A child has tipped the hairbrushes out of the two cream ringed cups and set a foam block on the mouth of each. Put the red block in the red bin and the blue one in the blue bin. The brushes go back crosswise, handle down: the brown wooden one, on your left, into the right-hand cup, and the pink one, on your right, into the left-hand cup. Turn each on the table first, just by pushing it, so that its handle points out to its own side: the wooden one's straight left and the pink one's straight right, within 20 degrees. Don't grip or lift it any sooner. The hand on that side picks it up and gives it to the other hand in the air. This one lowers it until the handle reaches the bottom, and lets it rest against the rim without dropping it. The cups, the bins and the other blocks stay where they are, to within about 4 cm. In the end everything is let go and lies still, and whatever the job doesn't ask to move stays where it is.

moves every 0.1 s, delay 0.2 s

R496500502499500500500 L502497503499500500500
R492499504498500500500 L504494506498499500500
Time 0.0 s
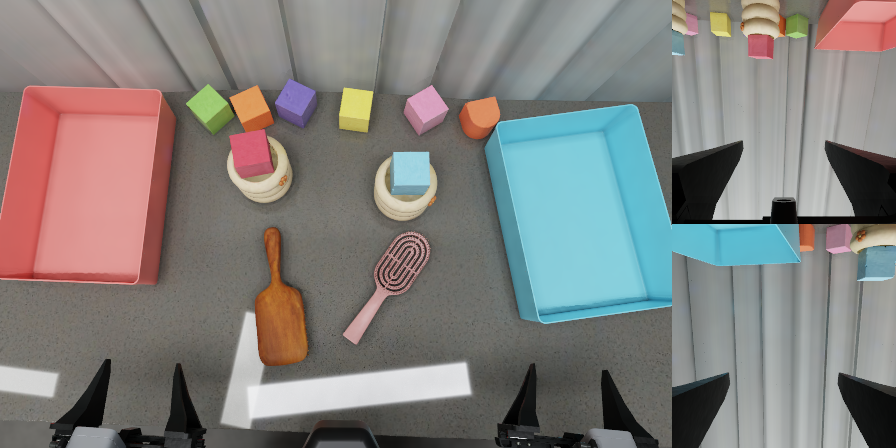C577 R571649241509513599400497509084 L444644242508507599400503507084

R484496508496500500500 L507485512496498500500
R479492512496500501500 L509479517495497500500
R475490515495501501500 L512476521495496500500
R474490517495502501500 L512477522494495499500
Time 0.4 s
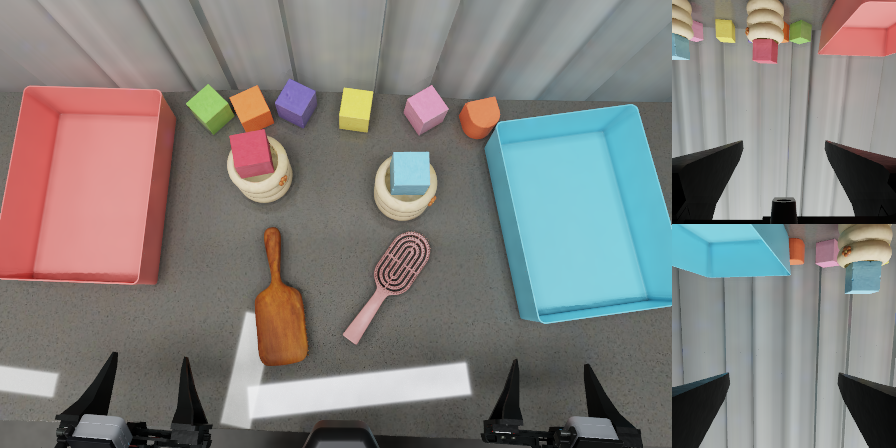C577 R564651243505522598400499505084 L448641246508514599400503508084

R476493521495502502500 L511484524493495499500
R480497523494502502500 L509493525492495500500
R483502527494501502500 L508507527491496500500
R485504530494500502500 L506512528492496499500
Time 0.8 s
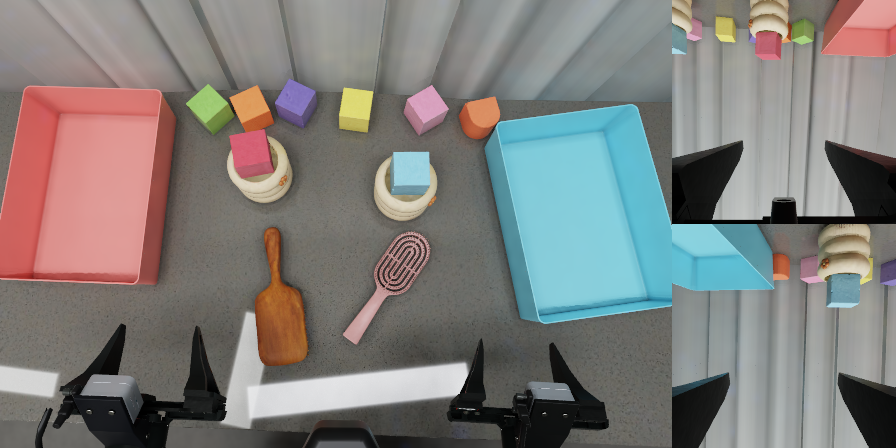C577 R555651250506533594400500506084 L453635255504524597400504504084

R486507531494500502500 L506516529493496499500
R485507532493499503500 L506515530494496499500
R485509532493499502500 L506515531493496499500
R486510532492499502500 L507515531493496499500
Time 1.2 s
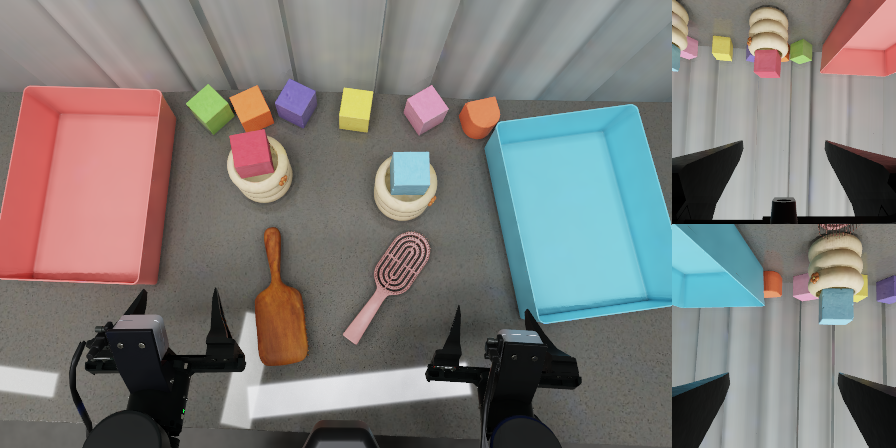C577 R549655261506542590400500506084 L456642265501536593400503499084

R486511531492499502500 L506516531493496500500
R486512531492499501500 L505518530493496500500
R486514530491498501500 L505518530492496500500
R486514530491498501500 L505519529492496500500
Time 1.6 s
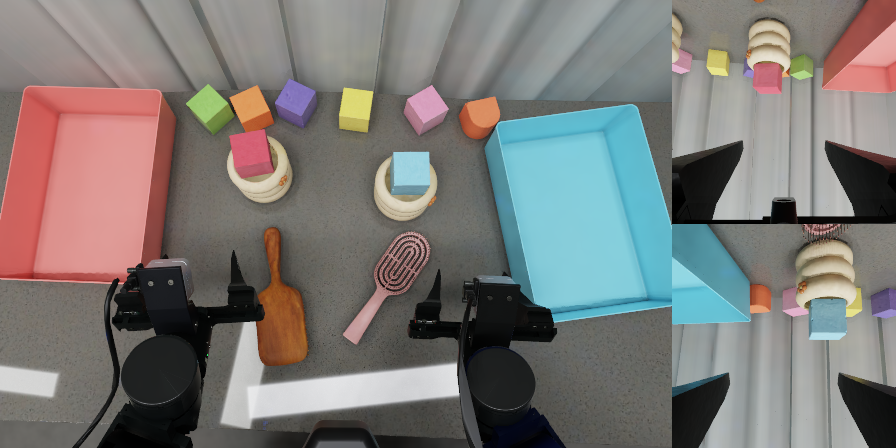C577 R544660273504552586400499505084 L459649277498546589400503496084

R486514530491499501500 L505521529491496500500
R486515530490499501500 L505522528491496500500
R487515530490499501500 L504522528491496500500
R487516529490499501500 L504523528491496500500
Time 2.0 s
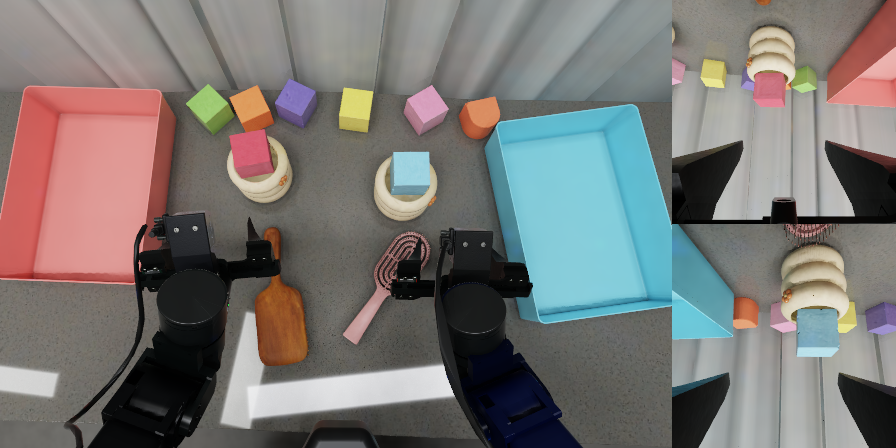C577 R539665285503561579400499504084 L462655289495555584400503492084

R487517529490499500500 L504523528490496501500
R487517528490499500500 L505524527490496501500
R488516525490499500500 L504523526490496501500
R490514520491499501500 L503523522491497501500
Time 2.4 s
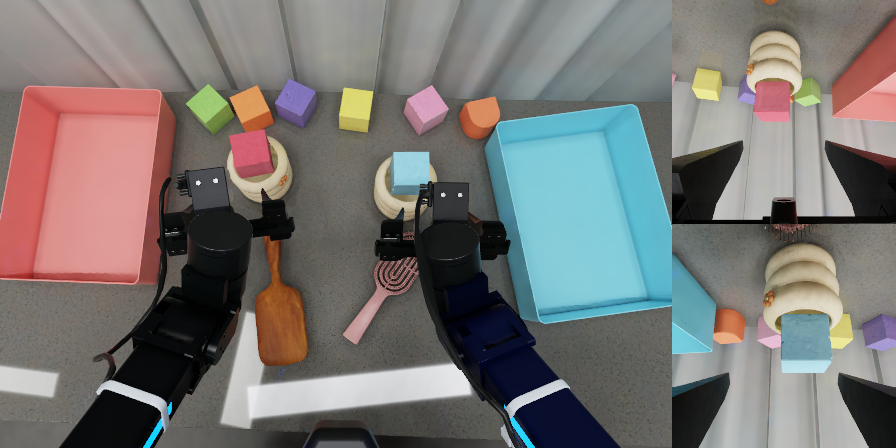C577 R534670298501570571400499503084 L466663302492564576401502488084

R493512515493499500500 L501519516493497501500
R495509509495500500500 L501516512494498500500
R497507506497500500500 L501514511495498500500
R497505504 L500513510495498500500
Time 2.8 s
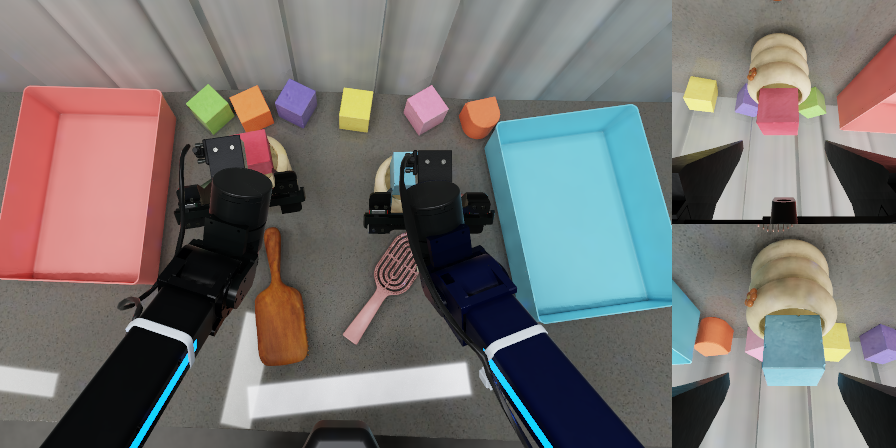C577 R531673303501575566400499502084 L467668308490569571401500486084

R498505504 L500513507495498500500
R498505504498500500500 L500512506496498500500
R498505503 L499510504497499501500
R499504502 L499510504497499501500
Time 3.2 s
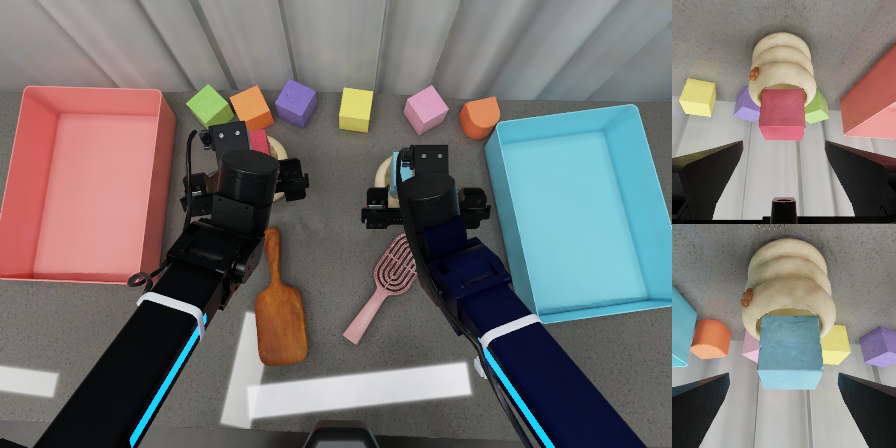C577 R531674304500576565400499502084 L468670311489572569401500485084

R499504501 L499510505497499501500
R499503501 L499511506497499500500
R499503501 L499510503497499500500
R499503501 L498508501
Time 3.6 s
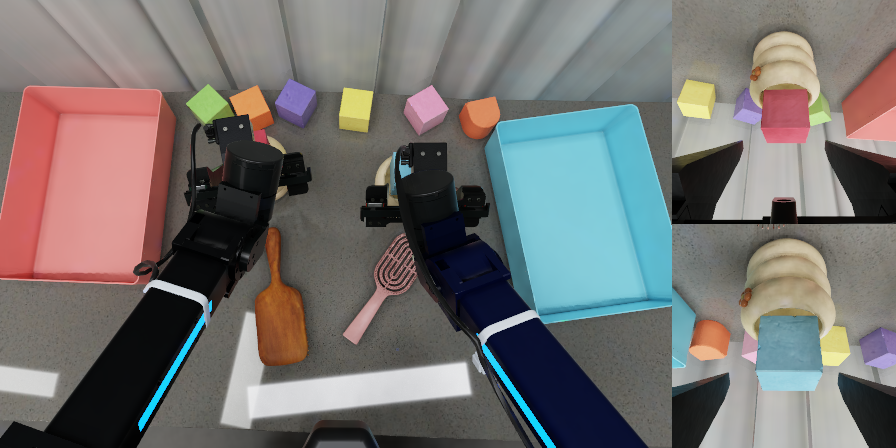C577 R531674304500576565400499502084 L468672313489573567401499485084

R499503500 L498507500
L498507500
L498507500
L498507500
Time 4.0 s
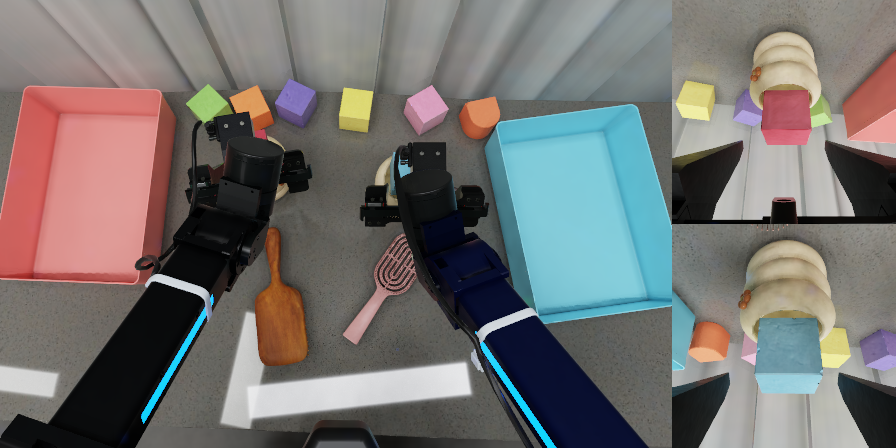C577 R531675304501577564400499503084 L468672314489574567401500484084

L499505499
L499503500
hold
hold
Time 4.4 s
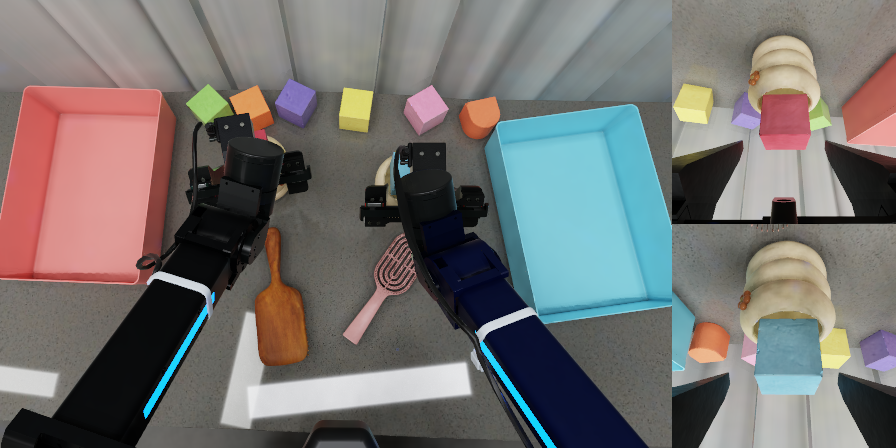C577 R531675304501577564400499503084 L468673313489575566401499484084

hold
hold
R500503504 L499503503
R499506507 L499507506
R499513514 L497513512
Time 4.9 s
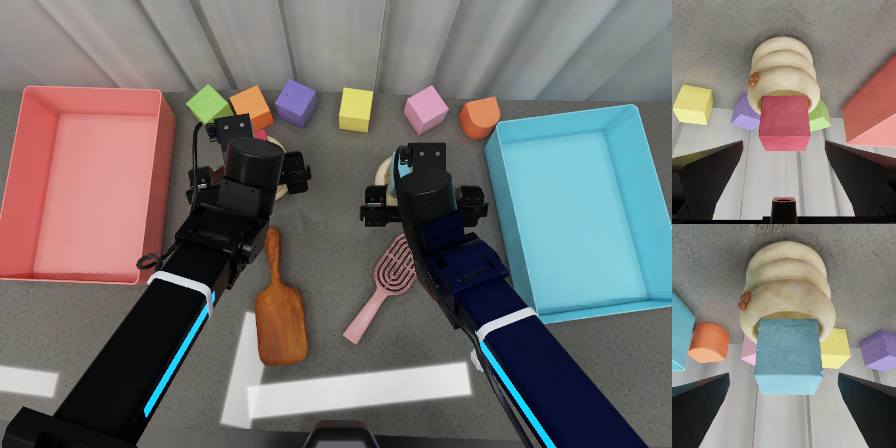C577 R530675305500577564400499503084 L468674314489575565401499484084

R499516519 L496518517
R501517520 L496519518
R500516517 L497518516
R501511513 L499511511
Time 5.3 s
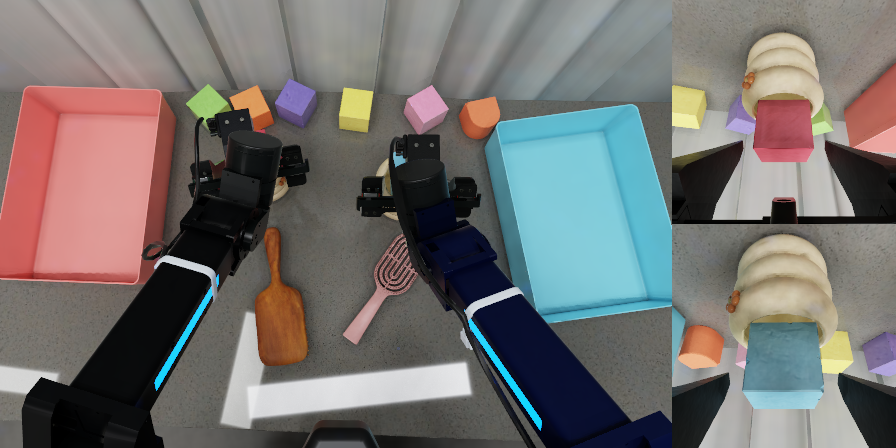C577 R529682311500577564400498503084 L466681320488575565402499483084

R501507508 L500506507
R502502504500500500460 L501502504501500501460
R502500502501500500460 L501500502500500501460
R502500501500500500460 L500500501500500501460
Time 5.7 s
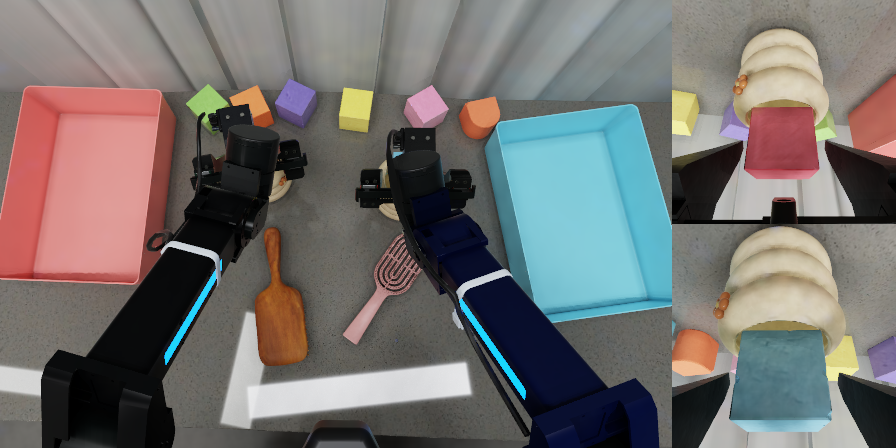C577 R529685314500577564400498503072 L466684322488575565402499483071

R502501501500499499478 L500500500500500501478
R501501500500499499482 L500501499500500501481
R501501500500500500482 L500501500500500501481
R501501500500500500482 L500501500500501500481
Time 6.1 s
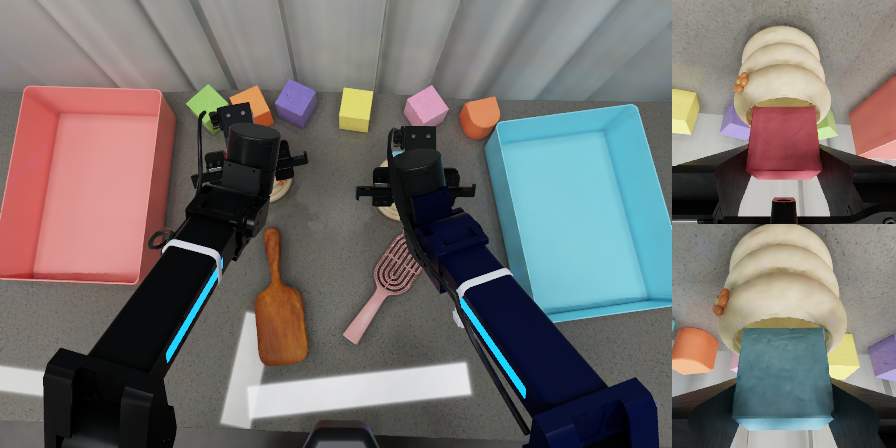C577 R529684314500577564400498503049 L466684322487575565402499483050

R501494500 L500493500
R501487500 L500486500
R506477499 L495476499
R512468499 L489468500
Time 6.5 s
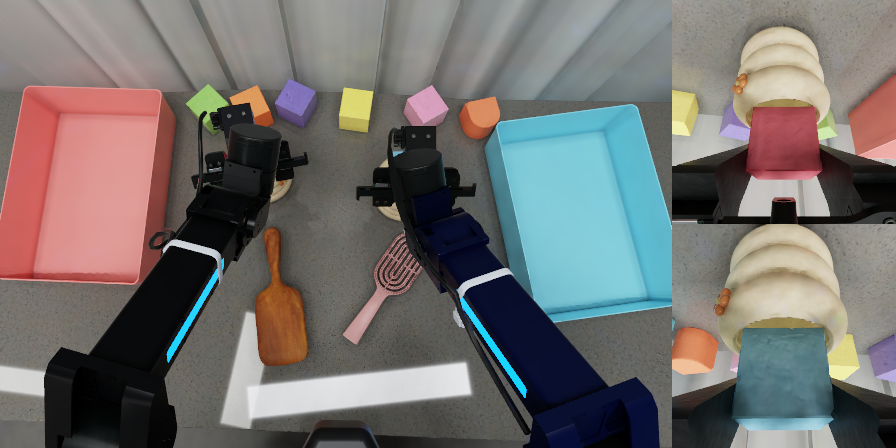C577 R530684314500577563400498502049 L466683322487575565401498483050

R521467498 L480468499
R526472495 L473473497
R523480494 L476481496
R518486494 L482486497
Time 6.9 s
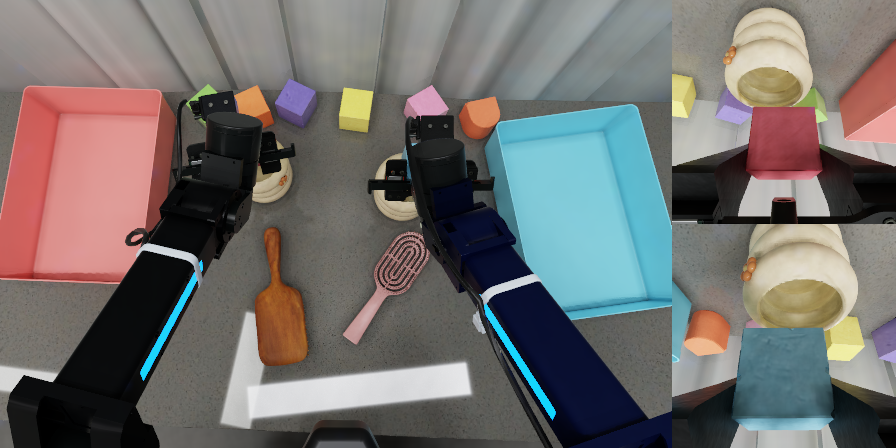C577 R536673314500576565400498503049 L459673322487574566402499483050

R508493495 L494492498
R503496497 L499495498
R499497498 L501496499
R499497498 L501496499
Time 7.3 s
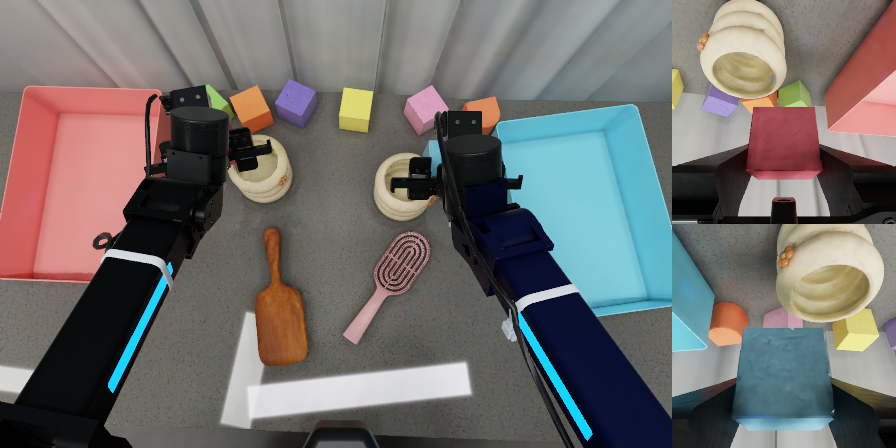C577 R541670313500577564400498503049 L454670321487575565402498483050

R500497499 L501496500
R499497499 L501496500
R499498499 L501497500
R499498499 L501498500
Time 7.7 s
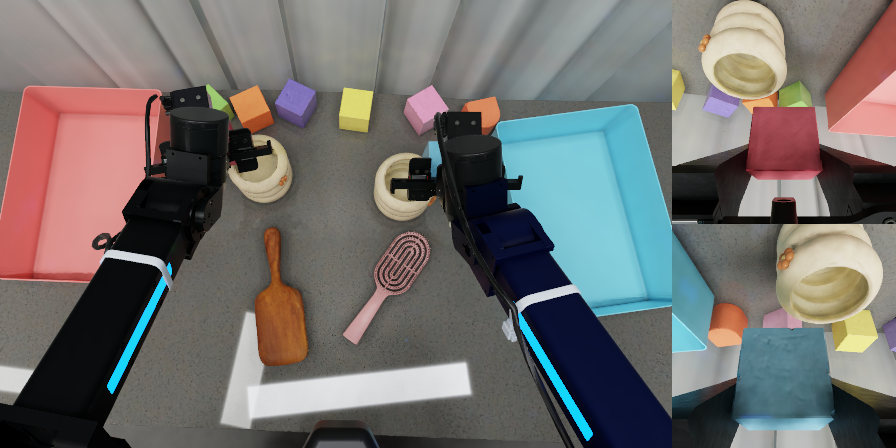C577 R541670312500577564400498503049 L455670321488575565401499483050

hold
hold
hold
hold
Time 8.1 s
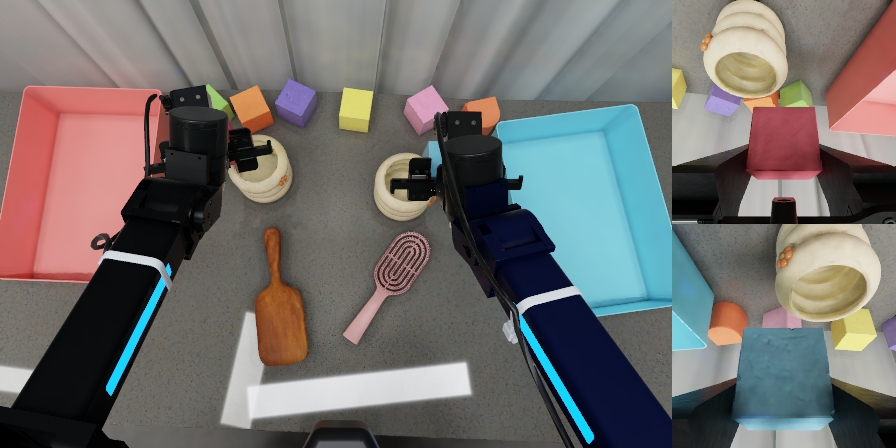C577 R541670312500577564400498503049 L455669321488575565401499483050

R505500501 L495500500
R510500501 L490500500500499500490
R522500503500498500490 L478500501
R531499505 L470500502500498501490
R536499507501497500490 L464500503500497500490
R536500507501497500490 L463500503
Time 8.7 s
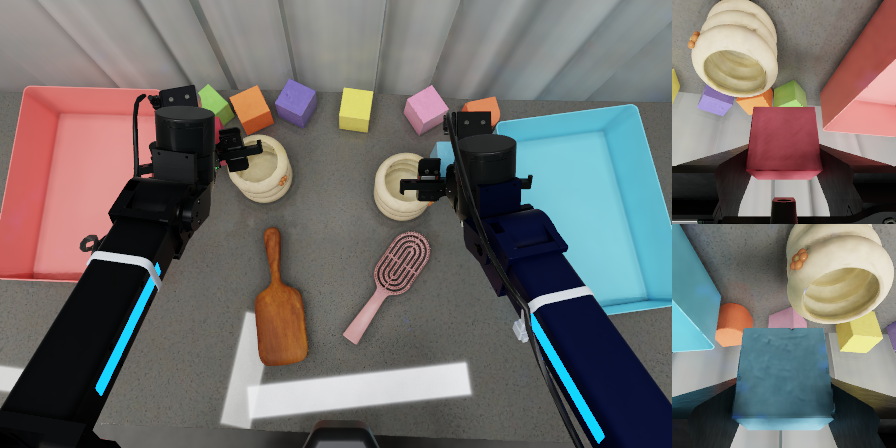C577 R547670313499577563400498501049 L448669321487575565402499482050

R535503506501496500490 L464502502501498500490
R535505506501496500490 L465503503
R534509507501496500490 L466507503501498500490
R534513507500496500490 L465510503
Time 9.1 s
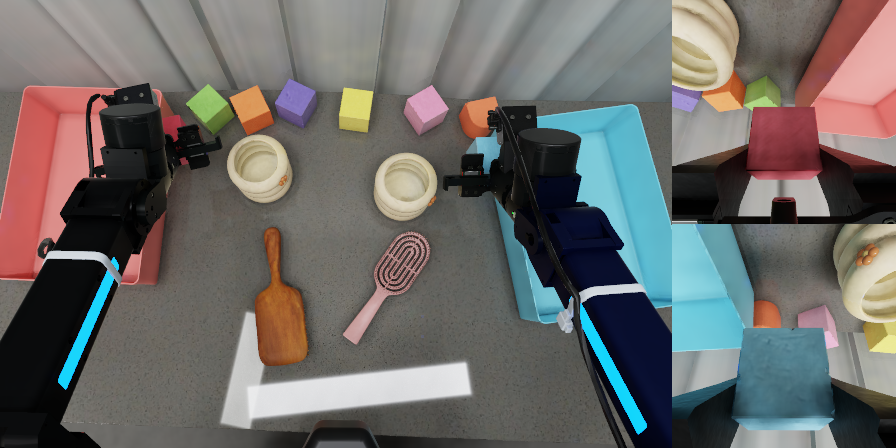C577 R563671315497577564400498498049 L432669322484575565403499478050

R533515507500496500490 L465514503500498500490
R534513507501496500490 L465517502
R534512508501496501490 L466516502500498500490
R534513508501496501490 L466514503
